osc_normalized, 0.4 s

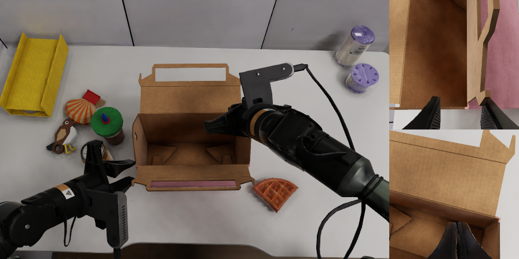R 318 -78 253, 57 26 -78, 29 -95 -11, 0. L 201 128 224, 54 -58 -61, -76 -2 -65, 29. Camera 10 5 863, 40 -1 -91, 0 -100 1

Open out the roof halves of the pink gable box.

[-0.335, 0.019, -0.023, 0.074, 0.240, 0.101, 1.00, 0.199, 0.138, 0.033, -0.056, 0.128, 0.215, 0.39]
